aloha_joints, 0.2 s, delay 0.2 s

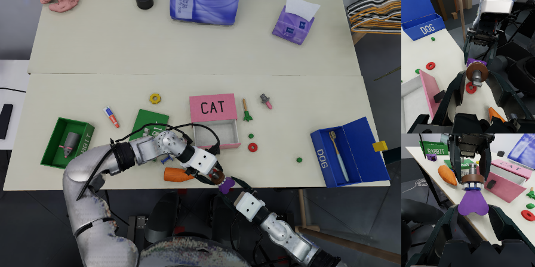R joints -5 -75 58 -31 31 -12 -4, 189 -61 40, 51 75 -42, 85 -51 13, 51. L joints -64 51 -79 0 -48 -5 -56, 209 -17 74, -32 -80 -51, -93 37 1, 40. Camera 146 34 691, 27 2 -96, 19 -98 3
[-1.112, 0.890, -1.371, 0.008, -0.832, -0.079, -0.971, 0.48, -0.085, -1.310, 1.005, -0.536, 0.537, -0.208, -0.063, 0.62]

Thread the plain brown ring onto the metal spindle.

[-1.111, 0.888, -1.371, 0.014, -0.831, -0.087, -0.970, 0.67, -0.085, -1.310, 1.005, -0.536, 0.537, -0.208, -0.063, 0.12]
